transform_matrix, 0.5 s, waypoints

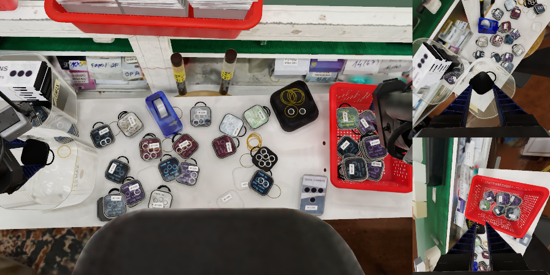R 328 -346 172, 33 -16 -93, -93 -20 -30, 23. L 256 294 198, 23 -30 -93, -80 -60 0, 49. Camera 148 -20 887, 19 0 -98, -2 -100 0
right matrix: 0.140 -0.933 0.331 0.328 -0.967 -0.200 -0.156 -0.346 0.212 -0.298 -0.931 0.172; gripper: 0.023
left matrix: 0.551 -0.803 0.226 0.256 -0.746 -0.595 -0.299 0.294 0.375 -0.004 -0.927 0.198; gripper: 0.049

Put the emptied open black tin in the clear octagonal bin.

right matrix: 0.140 -0.933 0.330 0.328 -0.967 -0.200 -0.155 -0.345 0.211 -0.298 -0.931 0.171; gripper: 0.024
left matrix: 0.560 -0.799 0.220 0.256 -0.741 -0.601 -0.298 0.294 0.370 0.004 -0.929 0.088; gripper: 0.030
